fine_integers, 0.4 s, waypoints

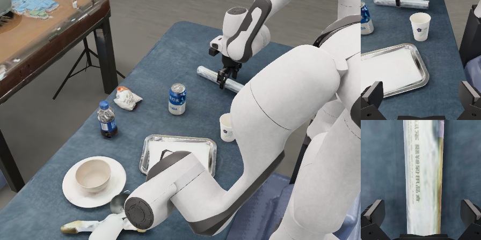R 425 -358 27, 0 0 -100, -23 -97 0, 85. L 320 252 196, 2 -83 -56, -100 0 -2, 85. Camera 68 855 1035, 31 -64 -70, -90 -43 0
42471,-35821,2718,31158,-3694,39,8465,31996,25221,19564,16313,-16498,8892,8496

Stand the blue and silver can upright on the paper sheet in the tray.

43400,-34329,13961,31148,-3754,34,8499,31994,25222,19566,16314,-16490,8899,8490
